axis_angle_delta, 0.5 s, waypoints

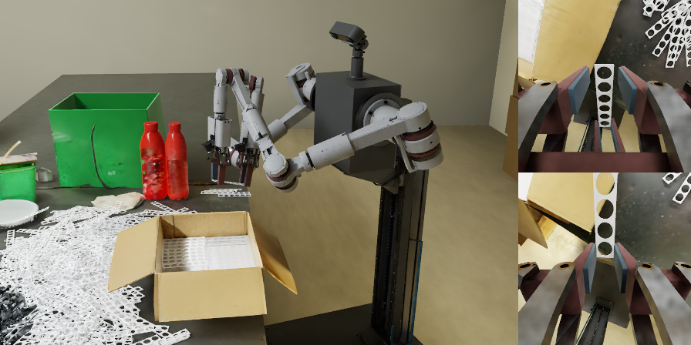R 381 -3 161, 25 27 -93, 27 -94 -20, 20. L 477 20 191, 8 8 -99, 22 -97 -6, 34. Camera 941 1678 839, -32 -88 -34, -94 34 0

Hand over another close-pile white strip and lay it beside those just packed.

right gripper: 1.8
left position: 0.0 -0.1 -0.1; rotation: -0.78 -0.47 0.40 0.2; gripper: 1.8
